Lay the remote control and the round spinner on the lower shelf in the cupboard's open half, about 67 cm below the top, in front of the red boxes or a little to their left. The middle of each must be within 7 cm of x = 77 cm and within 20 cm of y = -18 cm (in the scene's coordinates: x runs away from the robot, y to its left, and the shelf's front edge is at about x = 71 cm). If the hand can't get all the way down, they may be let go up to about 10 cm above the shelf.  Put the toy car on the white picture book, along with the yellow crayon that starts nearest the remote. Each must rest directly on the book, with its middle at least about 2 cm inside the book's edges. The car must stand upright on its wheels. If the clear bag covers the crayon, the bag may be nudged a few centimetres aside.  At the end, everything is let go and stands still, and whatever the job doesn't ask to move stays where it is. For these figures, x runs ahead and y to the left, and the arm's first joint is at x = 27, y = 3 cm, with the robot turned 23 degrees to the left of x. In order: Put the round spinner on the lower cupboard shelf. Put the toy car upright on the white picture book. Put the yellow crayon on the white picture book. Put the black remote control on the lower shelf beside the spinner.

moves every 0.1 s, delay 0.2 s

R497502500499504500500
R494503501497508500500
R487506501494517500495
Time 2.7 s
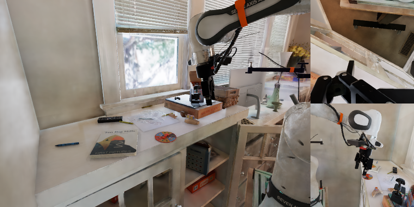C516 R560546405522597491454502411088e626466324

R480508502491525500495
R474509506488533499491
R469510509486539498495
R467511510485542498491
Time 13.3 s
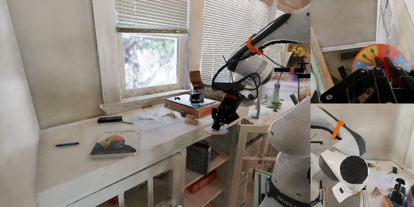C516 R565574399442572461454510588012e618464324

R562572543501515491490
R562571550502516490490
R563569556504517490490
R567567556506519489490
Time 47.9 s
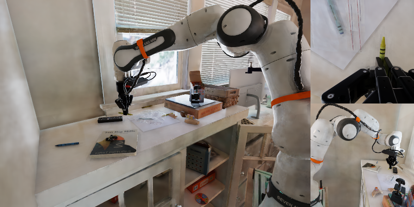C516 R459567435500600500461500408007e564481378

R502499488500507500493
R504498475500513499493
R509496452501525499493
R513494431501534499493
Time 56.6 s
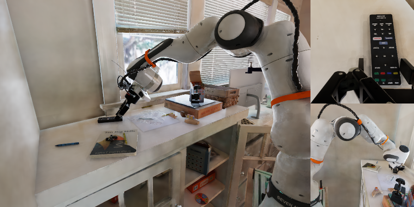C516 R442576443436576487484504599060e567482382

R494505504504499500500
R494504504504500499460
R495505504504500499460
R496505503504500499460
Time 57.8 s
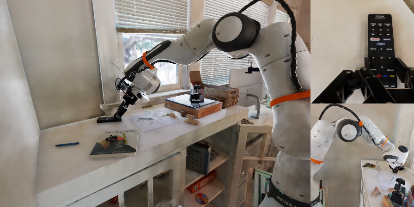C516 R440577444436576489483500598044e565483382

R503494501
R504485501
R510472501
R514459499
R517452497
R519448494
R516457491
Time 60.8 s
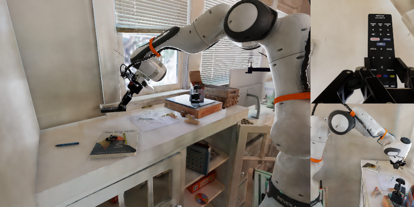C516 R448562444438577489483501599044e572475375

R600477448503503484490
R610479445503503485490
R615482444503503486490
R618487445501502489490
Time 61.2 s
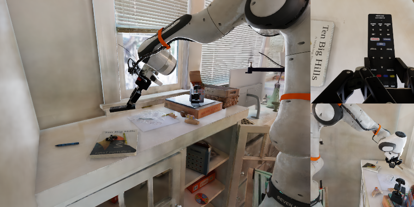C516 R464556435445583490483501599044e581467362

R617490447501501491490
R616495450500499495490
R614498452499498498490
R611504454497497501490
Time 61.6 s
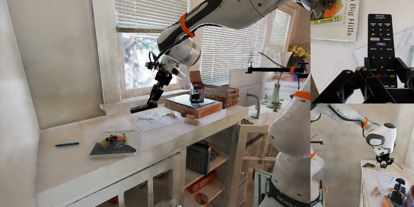C516 R494552422453588490484503599044e595461338

R608508456496496503490e550521428
R604518460496496505490e543522438
R602526463496495506490
R597539468496495506490
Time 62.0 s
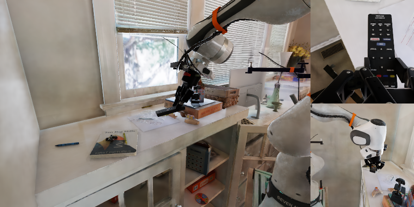C516 R525553412454587485482507598044e607464319

R592548473496495506490
R584558481497497505490
R577565487497498505490
R568572498499500504490
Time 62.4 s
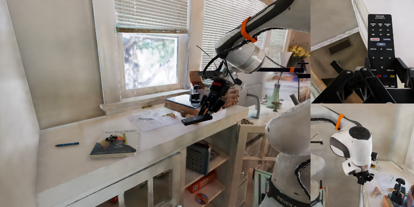C516 R553564406449584480479510597044e614467310

R563579508501502502490
R556584519503504499490
R551587525504506497490
R549584532506508496490
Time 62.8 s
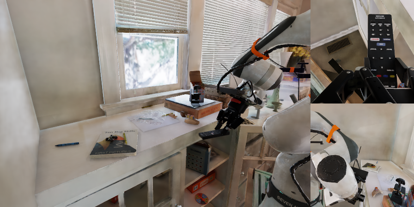C516 R573583407444581482481508598044e613465318

R549581537507510495490
R555574540508512493490
R562568543508513491490
R569564545508513489490
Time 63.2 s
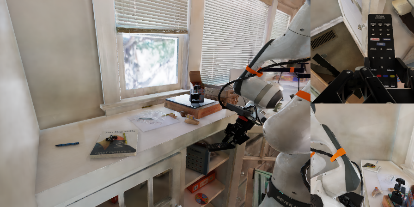C516 R587605417444582496493500600044e609462342

R573563546508513489490
R574565546507512487490
R576568546506512486490
R576574544504511485490
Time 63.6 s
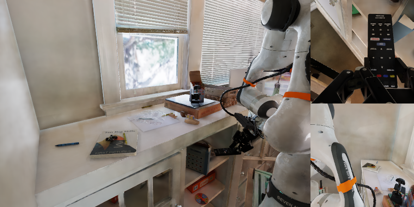C516 R604622430451586514510489599044e603467368

R573579542503511485490
R569585537502510485490
R566590533502509485490
R561595526501507485490
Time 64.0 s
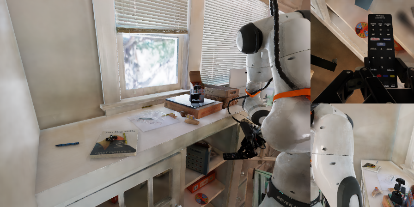C516 R624640443464590527523481595044e600481392

R557599521501506485490
R549603512501505486490
R542605504501503488490
R534607497501502491490
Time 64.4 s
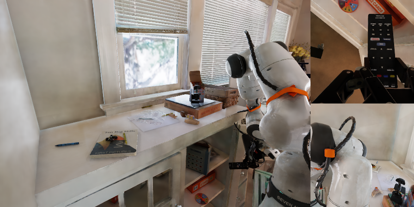C516 R639665451478592533530474592044e601504411

R528607494502502494490
R520603500504504500490
R514600507506505504490
R503589519507509509490
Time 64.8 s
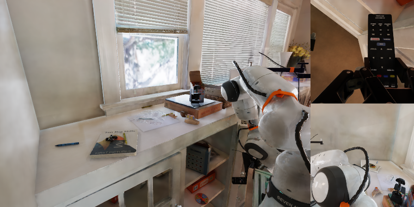C516 R646695450486592536534470589044e604532420

R493580529507513512490
R477565538506518516490
R465554543505522518490e524556483
R452540543504525519490e517543485
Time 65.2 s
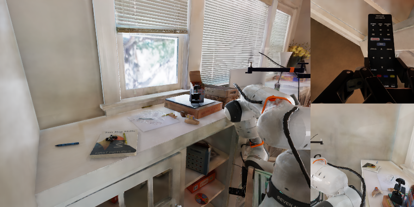C516 R645718451482589542543469585044e610555420

R446530540503527520490
R447519533500527519490
R448512527498526518490
R455506521496522515490
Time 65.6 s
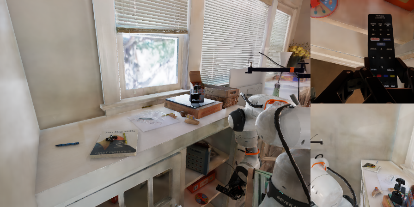C516 R628732463474581552568477570044e615568416

R461503517495519514490
R471501512495515511490
R479500508496512509490
R492501503496508505490
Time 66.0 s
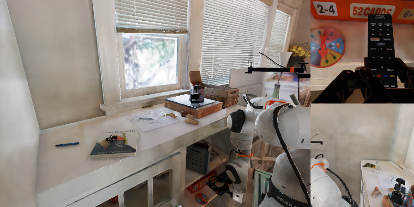C516 R609733472472576558586494550044e613572415

R500503498497505502490
R506504496497502500490
R506504496
R506503497
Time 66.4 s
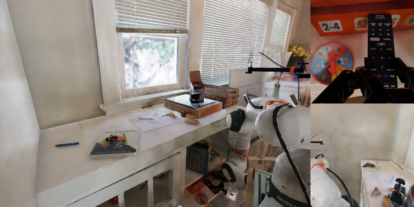C516 R604733474471575559590500543044e612572415

R504503496
R503503497
R501502498
R500501498
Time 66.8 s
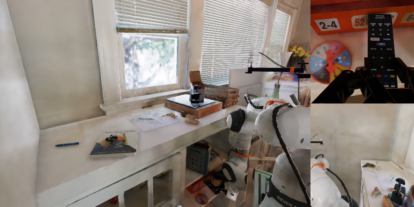C516 R605733474473576559591500542044e613572415

hold
hold
hold
hold
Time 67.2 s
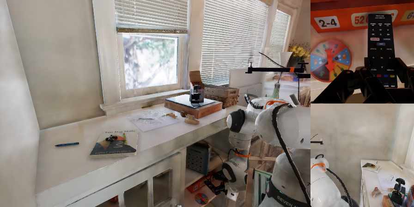C516 R605734473473577558591500542044e613573415

hold
R500500500500500500522
R500500500500500500522
R500500500500500500522
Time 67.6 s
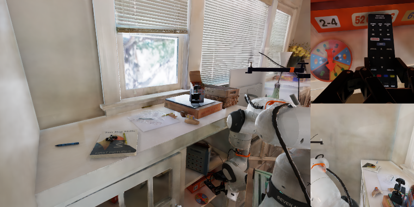C516 R605734473472577558590500543044e613573415

R500500500500500500516
R500500500500500500508
hold
hold
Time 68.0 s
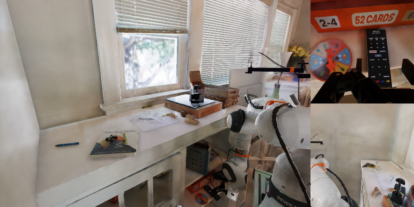C516 R605734473472577558590501543066e613573415

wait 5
R512501495501496496500
R524502491502492492500
R541503485502487487500
R551502481503482484500
R548500481503481485500
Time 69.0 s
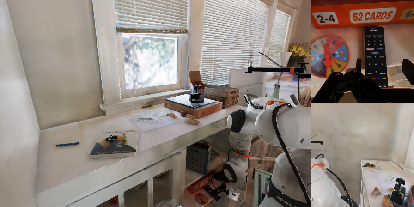C516 R609734472473578557589497546066e613573415

R541498482503482487500
R523497488503487492500
R510497492502492496500
R500496496502495498500
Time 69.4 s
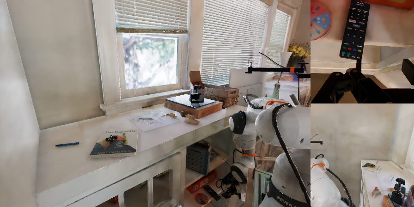C516 R624735467476581554580485559066e615573414

R497496498502496499500
R497496498502496499500
R497496498502497499500
R498496498
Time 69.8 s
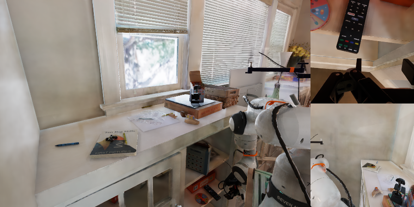C516 R625735467476581553577483561066e616573414

R500496498
R501496500
R501496501
R500496502
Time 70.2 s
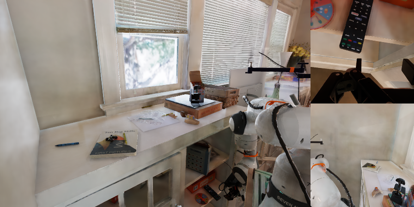C516 R625735466475581554575482563066e616572414

R500497502
hold
hold
hold
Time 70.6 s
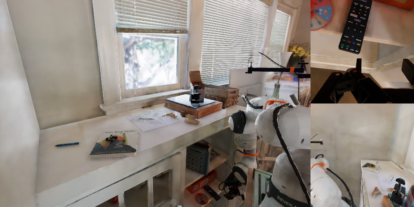C516 R625734466475581554575481563066e615571415

R501502499
hold
hold
hold
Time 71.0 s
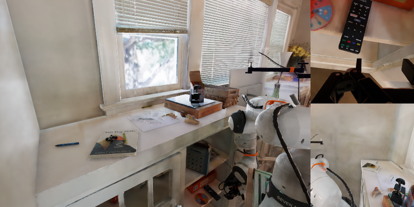C516 R625734466476581554576481563066e615571415

hold
hold
hold
hold
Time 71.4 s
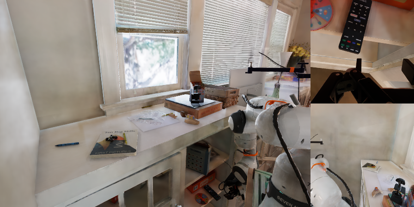C516 R625734466476581554576481563066e615571415

hold
hold
hold
hold
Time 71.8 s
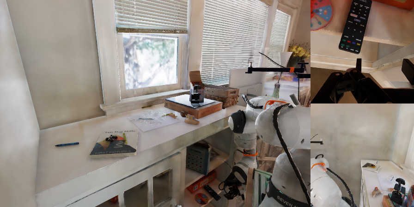C516 R625734466476581554576481563066e615571415

hold
hold
hold
hold
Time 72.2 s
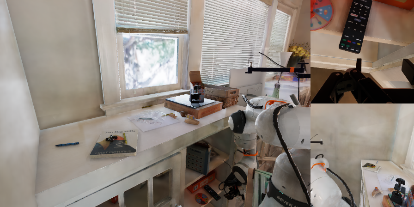C516 R625734466476581554576481563066e615571415

done
